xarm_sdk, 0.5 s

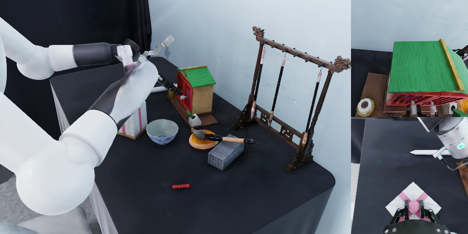R 422 47 130, 10 76 -64, 99 -13 0, 22. L 647 113 78, 68 -32 -66, -10 -93 35, 14. Camera 178 -813 621, 38 75 -54, 90 -45 0
right.set_servo_cartesian([421.6, 47.3, 129.6, 179.7, -50.4, 82.6])
right.set_gripper_position(268)
left.set_servo_cartesian([647.2, 112.9, 77.6, 152.4, -41.8, 12.9])
left.set_gripper_position(172)

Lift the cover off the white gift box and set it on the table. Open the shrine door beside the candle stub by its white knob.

right.set_servo_cartesian([422.3, 48.7, 159.2, 179.8, -50.2, 82.6])
right.set_gripper_position(166)
left.set_servo_cartesian([641.4, 116.0, 77.6, 157.4, -43.5, 2.7])
left.set_gripper_position(128)
